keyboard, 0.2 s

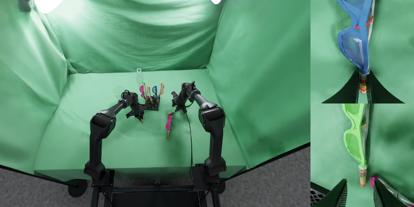R 119 966 566, -25 97 -2, 44 9 -90, 28. L -115 1011 522, 17 97 -18, 88 -7 47, 9. Camera 1026, -1 85 53, 100 2 0

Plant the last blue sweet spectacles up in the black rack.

L> r4 s1 i1 l2 x9
